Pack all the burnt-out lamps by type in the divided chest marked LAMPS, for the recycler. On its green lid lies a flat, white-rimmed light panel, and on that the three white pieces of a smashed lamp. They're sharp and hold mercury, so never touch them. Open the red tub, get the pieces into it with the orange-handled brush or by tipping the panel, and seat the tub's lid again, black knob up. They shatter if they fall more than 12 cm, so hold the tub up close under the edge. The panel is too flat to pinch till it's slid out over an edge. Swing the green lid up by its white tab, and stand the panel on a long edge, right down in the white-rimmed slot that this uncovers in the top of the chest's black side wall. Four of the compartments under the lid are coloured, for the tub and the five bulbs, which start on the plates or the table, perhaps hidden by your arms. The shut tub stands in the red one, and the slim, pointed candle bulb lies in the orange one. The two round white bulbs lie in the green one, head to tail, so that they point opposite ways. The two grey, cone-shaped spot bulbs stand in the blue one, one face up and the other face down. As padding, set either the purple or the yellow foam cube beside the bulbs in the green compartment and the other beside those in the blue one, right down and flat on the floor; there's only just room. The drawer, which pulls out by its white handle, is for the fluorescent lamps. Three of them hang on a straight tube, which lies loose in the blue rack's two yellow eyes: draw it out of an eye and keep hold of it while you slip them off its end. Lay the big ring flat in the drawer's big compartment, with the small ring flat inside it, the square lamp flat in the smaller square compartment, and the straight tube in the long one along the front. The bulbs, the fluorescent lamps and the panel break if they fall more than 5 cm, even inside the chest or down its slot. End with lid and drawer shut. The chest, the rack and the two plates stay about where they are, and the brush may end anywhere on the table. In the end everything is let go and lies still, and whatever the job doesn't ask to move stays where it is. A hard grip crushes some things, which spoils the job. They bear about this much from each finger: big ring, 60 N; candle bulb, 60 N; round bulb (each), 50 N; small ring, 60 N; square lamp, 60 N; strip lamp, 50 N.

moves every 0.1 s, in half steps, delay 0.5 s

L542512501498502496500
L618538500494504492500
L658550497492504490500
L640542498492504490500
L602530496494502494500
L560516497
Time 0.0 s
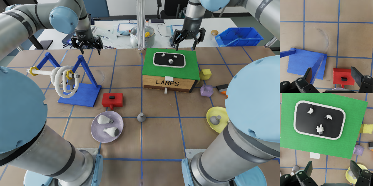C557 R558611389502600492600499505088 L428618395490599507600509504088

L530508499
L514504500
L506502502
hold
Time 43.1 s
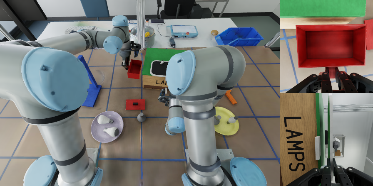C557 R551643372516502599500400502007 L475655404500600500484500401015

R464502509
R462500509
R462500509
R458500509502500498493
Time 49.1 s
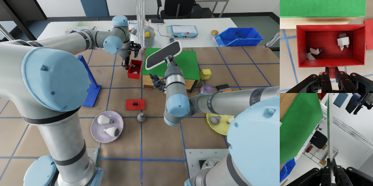C557 R539605375508514599442420517007 L475655404500600500484500401015

R510482492494496494493
R504492496
hold
hold
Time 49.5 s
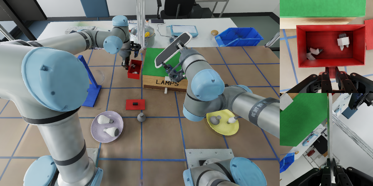C557 R547590372504531595429434524007 L475655404500600500484500401015

hold
hold
R504504506498500498493
R518506522494500492493
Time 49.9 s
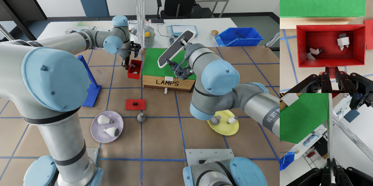C557 R549587371502534594426438525007 L475655404500600500484500401015

R539512543486498482493
R567516567477496470493
R600522586469494459493
R630526602461490451493
R660530607453488447493
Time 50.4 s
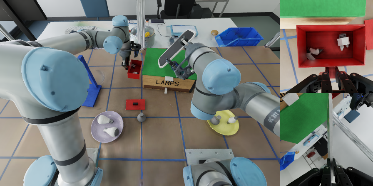C557 R549587371502535594425438525007 L475655404500600500484500401015

R686530603447484447493
R706530592445480451493
R719526576443476457493
R723524558445474463493
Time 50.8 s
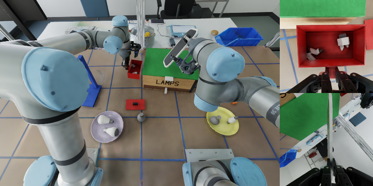C557 R556588378505542591419449528007 L475655404500600500484500401015

R717518540449472471493
R702514523456472477493
R680508509464474485493
R648506499472478488493
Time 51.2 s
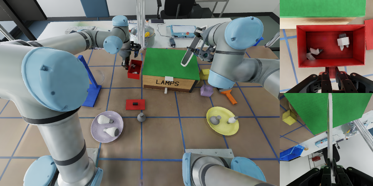C557 R577592391511558581408475531007 L475655404500600500484500401015

R610504496480484494493
R570502497488490496493
R540502497492494498493
R520502500
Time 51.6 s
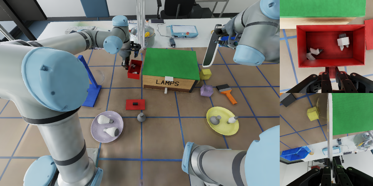C557 R603594397512572568403494524007 L475655404500600500484500401015

R510502500
R504502500
hold
hold
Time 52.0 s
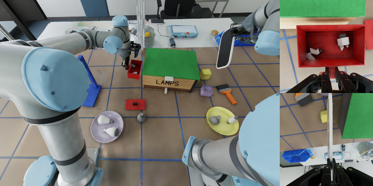C557 R618594396510578562401499517007 L475655404500600500484500401015

hold
hold
hold
hold
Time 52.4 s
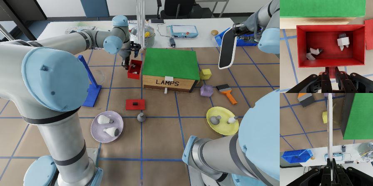C557 R620594396510579561401500516007 L475655404500600500484500401015

L498510492
L494518484
L492528478
L490530472
L487532470
L487534468
L487534468
L490526476
L490528478
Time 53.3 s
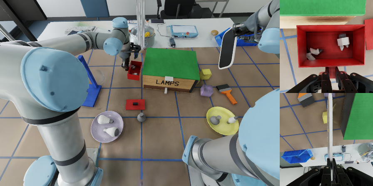C557 R620594396510579561401500516007 L474657402500600500484500401015

L490530478
L490534478
L490538476
L492540476
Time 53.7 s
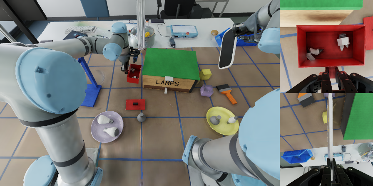C557 R620594396510579561401500516007 L473662399500600500484500401015

L492542476
L492538478
L494540484
L494542488
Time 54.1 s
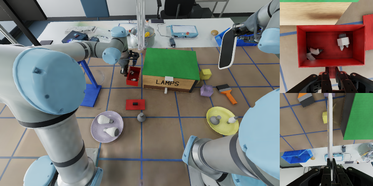C557 R620594396510579561401500516007 L472665396500600500484500401015

L496546492
L498550496
L498552496
L498550498
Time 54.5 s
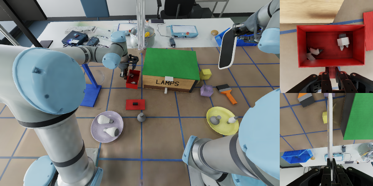C557 R620594396510579561401500516007 L471670393500600500484500401015

L498544498
L500540498
L500532498
L500526498
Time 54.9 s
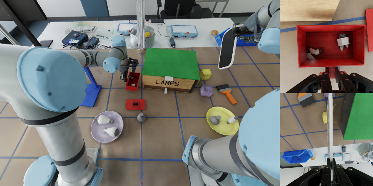C557 R620594396510579561401500516007 L470675392500600500484500401015

L500518498
L500512498
L500508498500500500521
L500506498500500500521
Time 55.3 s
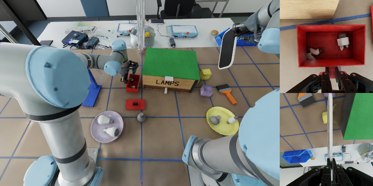C557 R620594396510579561401500516007 L470680392500600500484500401015

L500504498500500500521
L500502498498500500521
L500500500498500500519
hold
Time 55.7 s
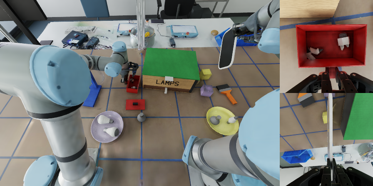C557 R620594396510579561401500516007 L470682392500600500484500401015

hold
hold
hold
hold
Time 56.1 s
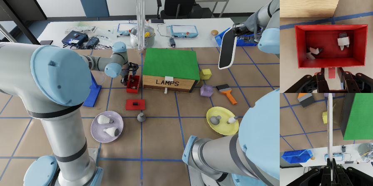C557 R620594396510579561401500516007 L470683392500600500484500401033

hold
hold
hold
L500462498
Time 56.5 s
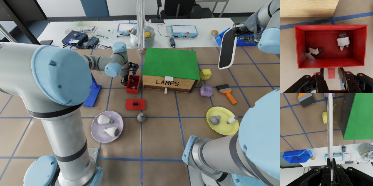C557 R620594396510579561401500516007 L470683392500600499484499401036

L500424498
L504394488502516500519
L508376478502532500519
L510402478502530500519
L508432482500524500519
L506460488500514500511
L504478494500508500500
L502488498
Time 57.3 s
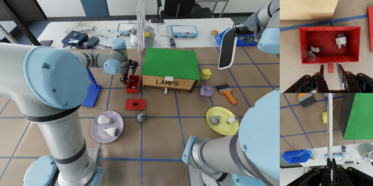C557 R620594396510579561401500516007 L470676392500600499482499402036

L502492498
L500496500
hold
hold
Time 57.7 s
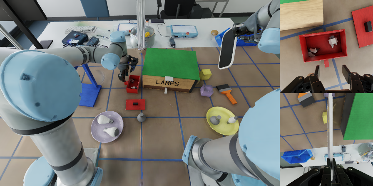C557 R620594396510579561401500516007 L471667389500600499472499404055

hold
hold
L502502496500502500500
L508502488500512500500
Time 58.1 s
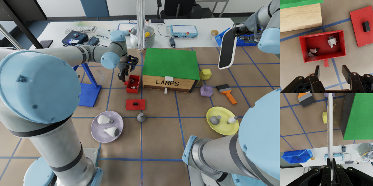C557 R620594396510579561401500516007 L471666389500600500470500405055

L518502472500526500500
L527502452500544500500
L537502433500562500500
L545504417500578500500
L548504401500590500500
L552506391500600500500
L552506381500606500500
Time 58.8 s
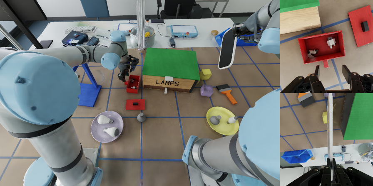C557 R620594396510579561401500516007 L472666388500600500466500406055

L550508377500610500500
L544508377500610500500
L540508381500604500500
L534508389500598500500
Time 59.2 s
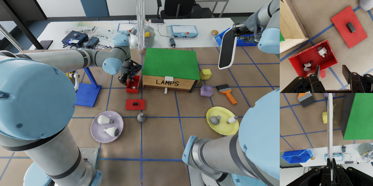C557 R620594396510579561401500516007 L476666380500600500444500417055

L526508402500586500500
L521508418500570500500
L513506440500552500500
L509506460500534500500
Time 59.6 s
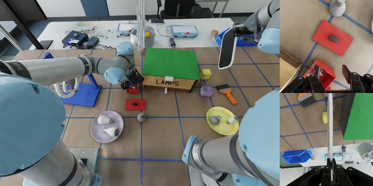C557 R620594396510579561401500516007 L483666365500600500411500454055

L504504476500520500500
L502504486500510500500
L500502492
L500502496
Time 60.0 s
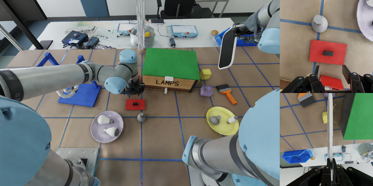C557 R620594396510579561401500516007 L487667354500600500401500487055

hold
hold
hold
hold
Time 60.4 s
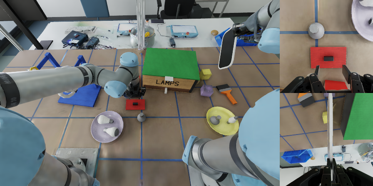C557 R620594396510579561401500516007 L488667349500600500400500501055

L500512500
L500524502
L500536502
L500544502
L500548502
L500540502
L500542502
L498542502
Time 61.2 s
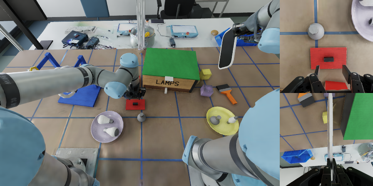C557 R620594396510579561401500516007 L488669349500600500400500501055

L498546502
L498548500
L498550500
L498542500
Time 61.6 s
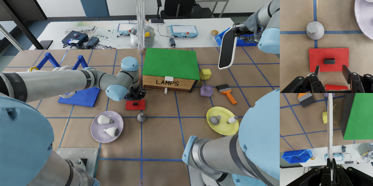C557 R620594396510579561401500516007 L488674349500600500400500501055

L498536500
L500532502
L500526502
L500522502
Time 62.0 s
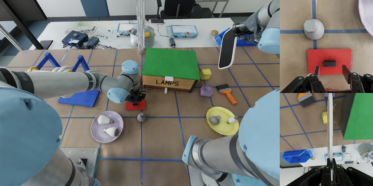C557 R620594396510579561401500516007 L488679349500600500400500501055

L498516500
L498510500
L498506500500500502460
L498504500500500502460
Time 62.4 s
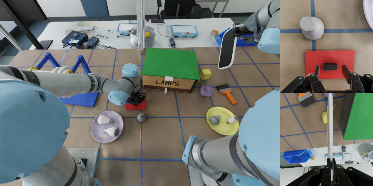C557 R620594396510579561401500516007 L488683349500600500400500501055

L500502500500500500460
hold
L500500500500500500460
L500500500500500500467
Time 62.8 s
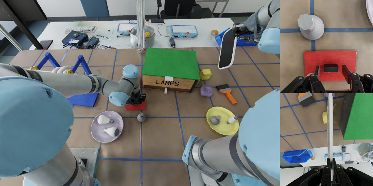C557 R620594396510579561401500516007 L488685349500600500400500501055

L500500500498500500467
L500500500498500500467
hold
hold
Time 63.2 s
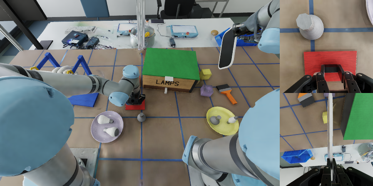C557 R620594396510579561401500516007 L488685349500600500400500501034

hold
hold
L500460500
L500418500
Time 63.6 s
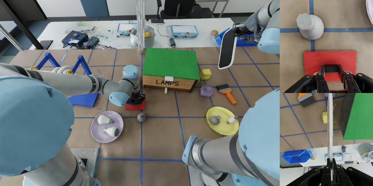C557 R620594396510579561401500516007 L488685349500600500400500501034

L492380506502492500490
L486352510502486500490
L472348518502472500490
L460350525502460500490
